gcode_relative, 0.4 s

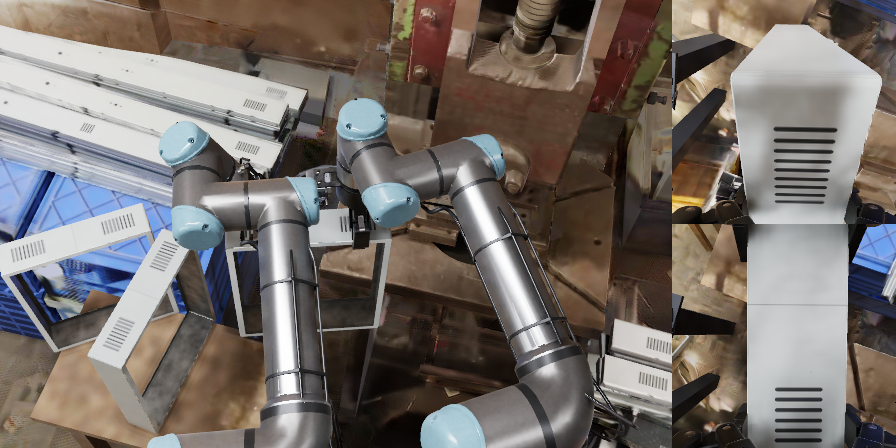R 408 198 498, 0 1 -100, 96 29 0, 72. L 369 326 502, 13 -44 -89, 96 29 0, 72. Camera -392 69 1784, 53 11 -84, 21 -98 0

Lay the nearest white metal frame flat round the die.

T1 G91 G1 X0.5 Y0.4 Z-0.3 A0.2 B-0.8 C0.0 S54.6
T2 G91 G1 X0.5 Y-0.1 Z0.2 A0.2 B-0.7 C0.0 S54.8
